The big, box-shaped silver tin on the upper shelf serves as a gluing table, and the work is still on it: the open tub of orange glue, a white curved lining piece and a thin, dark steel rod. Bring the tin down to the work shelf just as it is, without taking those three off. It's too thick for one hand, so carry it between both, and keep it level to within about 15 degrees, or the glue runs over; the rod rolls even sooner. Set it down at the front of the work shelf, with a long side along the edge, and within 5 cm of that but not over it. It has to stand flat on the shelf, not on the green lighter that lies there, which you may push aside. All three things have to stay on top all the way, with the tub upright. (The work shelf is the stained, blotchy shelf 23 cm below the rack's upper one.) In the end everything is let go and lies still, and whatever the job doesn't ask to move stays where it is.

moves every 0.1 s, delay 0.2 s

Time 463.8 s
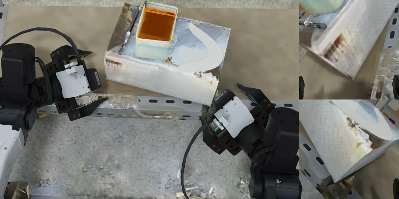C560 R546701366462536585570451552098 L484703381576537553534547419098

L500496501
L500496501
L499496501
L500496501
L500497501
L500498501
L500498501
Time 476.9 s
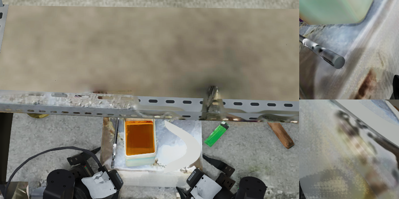C560 R539765352443536574556451567098 L490761354560536572553550431099

R462481488507479505500 L527488486504519496500
R461480488507478505500 L527488486504518496500
R461480488507478505500 L527488486504518496500
R461479488508478505500 L526488486503518496500
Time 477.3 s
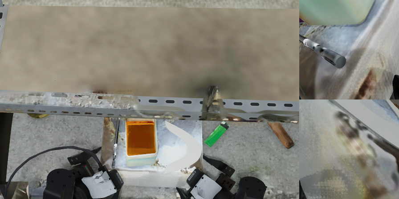C560 R539766352443537574556452567098 L491761354560536571552550431099

R461479487508478505500 L526488486503518496500
R461479487508478505500 L526488486504518496500
R461479487508478505500 L526488486504518496500
R467481491507482504500 L520492489502515497500
R474483494505485503500 L513495493500511498500
R482485498505490502500 L505498497499506499500
R490485503505494501500 L497500501499502500500
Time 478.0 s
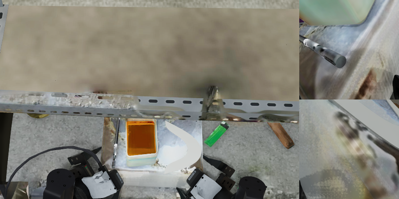C560 R539766352444538573556453568098 L491761354560536571552549430099

R501486506505498500500 L486501504499497500500
R512487509504503498500 L475503507499492501500
R516485501504503498500 L472500499499493501500
R519484493504502498500 L469498491499493501500
